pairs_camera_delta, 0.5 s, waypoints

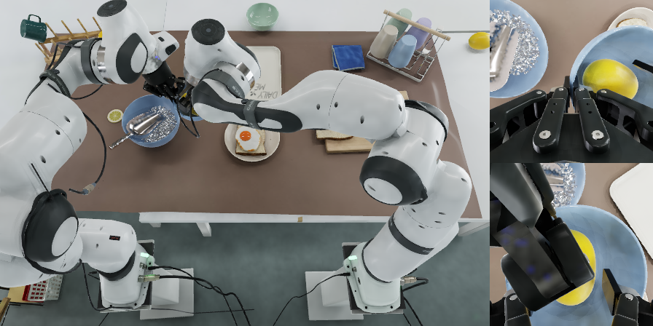R -147 -184 1054, -22 25 94, 58 -75 34, 64. L -211 -192 1067, 22 43 88, 97 -1 -24, 6. Camera 1129, -2 -42 -91

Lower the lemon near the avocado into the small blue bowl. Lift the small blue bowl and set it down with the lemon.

R: position x=+114 y=+0 z=-104 rotation rx=+0.4 ry=+0.1 rz=+0.5 grip=+19 | L: position x=+0 y=+0 z=+0 grip=-6
